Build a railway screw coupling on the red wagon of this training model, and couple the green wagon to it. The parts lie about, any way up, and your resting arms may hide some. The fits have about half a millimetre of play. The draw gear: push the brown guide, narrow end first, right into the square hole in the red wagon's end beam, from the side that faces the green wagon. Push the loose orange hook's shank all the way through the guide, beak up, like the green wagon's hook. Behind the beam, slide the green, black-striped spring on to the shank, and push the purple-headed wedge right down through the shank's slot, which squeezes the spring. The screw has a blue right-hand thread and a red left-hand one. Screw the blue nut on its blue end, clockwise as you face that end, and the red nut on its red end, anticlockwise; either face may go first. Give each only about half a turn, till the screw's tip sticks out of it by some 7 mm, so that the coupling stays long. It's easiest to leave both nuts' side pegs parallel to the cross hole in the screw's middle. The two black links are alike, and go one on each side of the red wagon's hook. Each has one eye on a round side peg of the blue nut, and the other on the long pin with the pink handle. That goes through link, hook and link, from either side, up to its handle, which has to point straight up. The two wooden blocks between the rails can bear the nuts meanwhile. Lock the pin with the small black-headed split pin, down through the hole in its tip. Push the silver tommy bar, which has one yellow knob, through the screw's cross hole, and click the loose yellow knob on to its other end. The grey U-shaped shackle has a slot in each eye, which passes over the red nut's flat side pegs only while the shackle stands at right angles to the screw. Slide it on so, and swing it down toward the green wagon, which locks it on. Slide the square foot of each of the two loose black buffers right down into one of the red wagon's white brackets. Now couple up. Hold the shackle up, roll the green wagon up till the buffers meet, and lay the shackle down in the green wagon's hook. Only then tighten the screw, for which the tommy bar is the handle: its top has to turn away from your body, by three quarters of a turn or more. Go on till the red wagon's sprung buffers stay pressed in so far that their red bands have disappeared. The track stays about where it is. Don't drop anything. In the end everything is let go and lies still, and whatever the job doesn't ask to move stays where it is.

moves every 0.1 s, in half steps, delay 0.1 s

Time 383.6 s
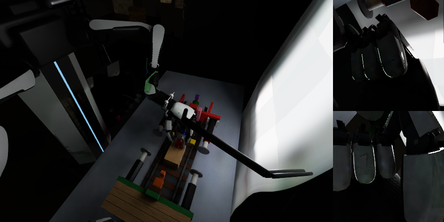C547 R460642264542500591411478541000 L516640337488550415596485477047

hold
hold
L498500495515498494490
L496500488529496489490
L494500481532494486490
L492500480530494487490
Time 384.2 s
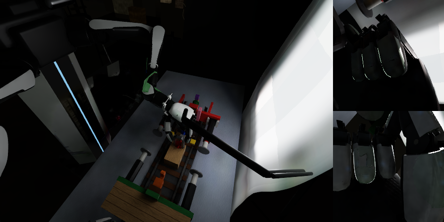C547 R460642264542500591411478541000 L515640336493565424595482475047

L492502480530496487490
L492502480532496486490
L494498481532498486490
L492494480532498486490
L494490481532498486490
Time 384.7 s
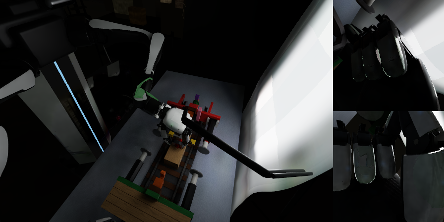C547 R460642264542500591411478541000 L514641333502583445593478470047

L496484482531498483490
L496480482531498483490
L496478480531498483490
L496476480531498483490
L495476479531498483490
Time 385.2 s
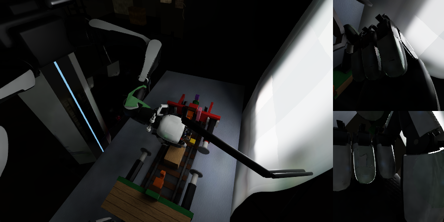C547 R460642264542500591411478541000 L512639330514596475589477461047

L495476479529498483490
L493478477530500481490
L491480476530500481490
L490480475529500483490
L488480475531500483490
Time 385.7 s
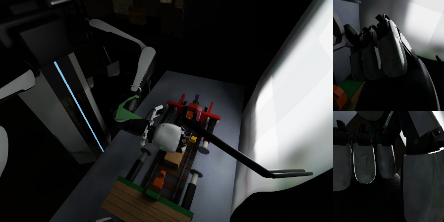C547 R460642264542500591411478541000 L512636329527596502587477456047

L488480473531502483490
L490484475517502489490
L491488478502504494490
L495486484
L500486487
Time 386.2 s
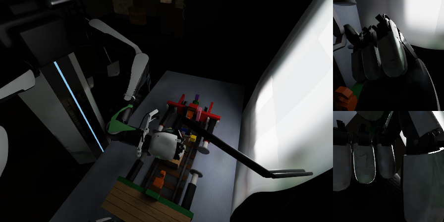C547 R460642264542500591411478541000 L511635327534592519586479453047

L500486487
L500486487
L498488489
L499492491
L498494493
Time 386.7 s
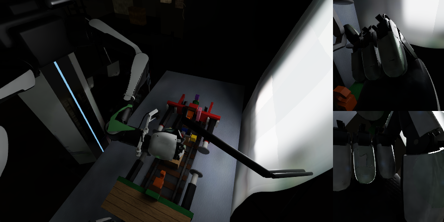C547 R460642264542500591411478541000 L511633326535592519585477452047

L499496496
hold
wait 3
R503500510
R507500517
R512498525
